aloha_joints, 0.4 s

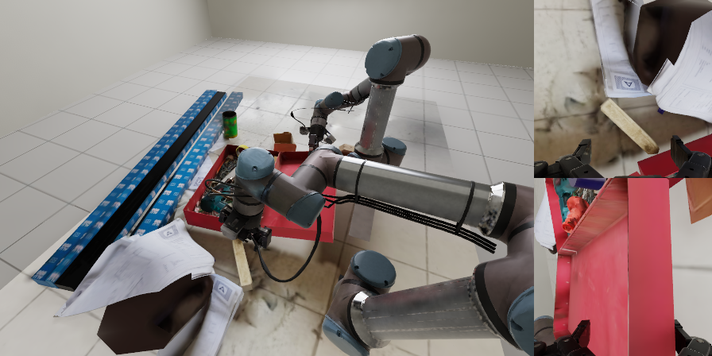R joints 49 -86 132 -87 -57 126, 329 -238 101, -14 83 -55, -10 -56 -82, 88. L joints 81 -117 126 -110 -89 86, 355 401 250, 17 -2 -98, 98 -7 18, 87. Camera 110 769 872, 31 -68 -66, -91 -42 0
[1.410, -2.046, 2.207, -1.911, -1.552, 1.496, 1.00, 0.859, -1.504, 2.305, -1.516, -1.000, 2.206, 1.00]

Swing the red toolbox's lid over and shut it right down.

[1.410, -2.046, 2.207, -1.911, -1.552, 1.496, 1.00, 0.871, -1.568, 2.248, -1.396, -0.987, 2.391, 1.00]
